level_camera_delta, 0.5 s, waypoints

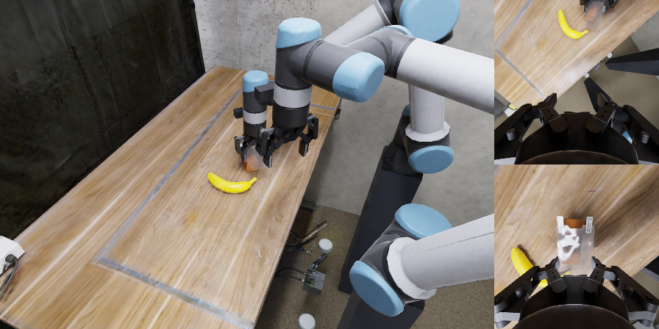R 25 725 888, 1 100 0, 93 -1 36, 66. L 89 486 586, 0 100 0, 90 0 44, 85. Camera 790, 0 65 76, 100 0 0

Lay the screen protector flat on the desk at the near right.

R499470500501498500485 L500500500
